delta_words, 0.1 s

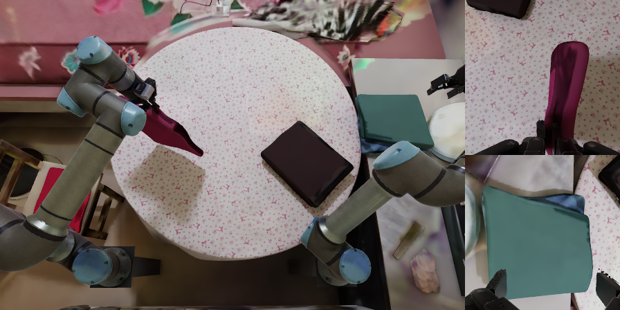R 809 1004 619, -18 98 0, -98 -18 0, 88. L -247 933 515, 29 96 2, -47 17 -86, 9. Camera 1355, 2 94 34, 100 -2 0

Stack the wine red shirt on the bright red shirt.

R right 0 tipaway 0 L left 80 away 10 ccw 2 close 9
